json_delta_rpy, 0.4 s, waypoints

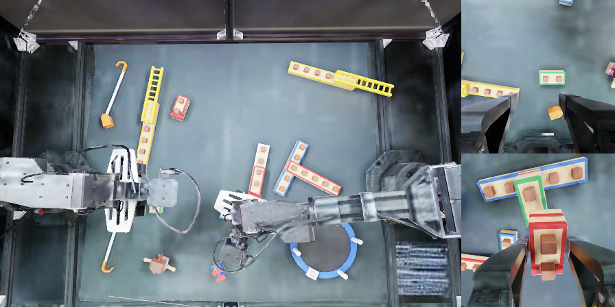R -45 -47 113, 1 -3 -100, 39 92 -3, 31. L -3 182 204, 0 -17 -99, -100 1 -1, 43. Camera 0 -7 853, 11 1 -99, 0 -100 -1

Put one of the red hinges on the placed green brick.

{"right": {"position": {"x": -15.1, "y": -3.5, "z": -2.9}, "rotation": {"roll": 1.1, "pitch": 0.6, "yaw": 7.0}, "grip": 0.00}, "left": {"position": {"x": -0.2, "y": 0.2, "z": 0.0}, "rotation": {"roll": -0.1, "pitch": 0.0, "yaw": 0.0}, "grip": 0.71}}
